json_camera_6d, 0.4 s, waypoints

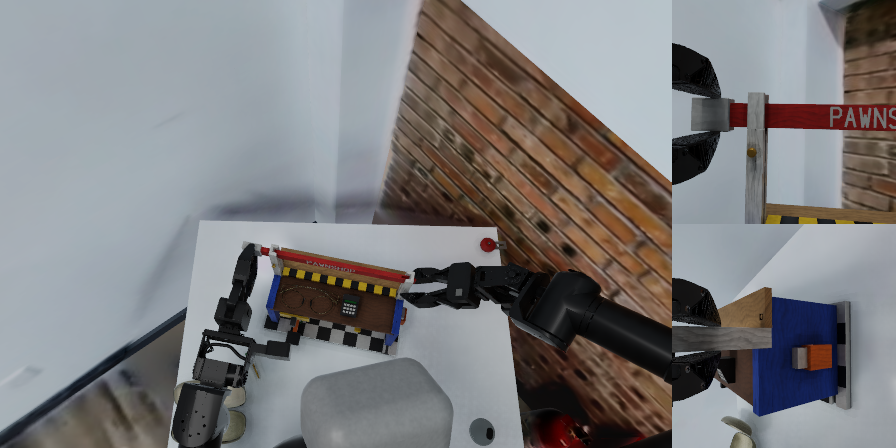R 152 141 1087, -76 12 63, -20 89 -41, 24. L -177 59 1054, 20 -89 40, -1 41 91, 34. Camera 1248, 2 -41 -91
{"right": {"position": [0.152, 0.141, 1.087], "rotation": [0.615, 0.440, 0.655, -0.198, 0.890, -0.412], "gripper": 0.024}, "left": {"position": [-0.177, 0.059, 1.054], "rotation": [0.979, 0.190, -0.070, -0.014, 0.410, 0.912], "gripper": 0.034}}

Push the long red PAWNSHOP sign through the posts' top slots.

{"right": {"position": [0.152, 0.141, 1.087], "rotation": [0.615, 0.440, 0.655, -0.197, 0.889, -0.412], "gripper": 0.000}, "left": {"position": [-0.162, 0.062, 1.053], "rotation": [0.979, 0.190, -0.078, -0.007, 0.411, 0.911], "gripper": 0.000}}
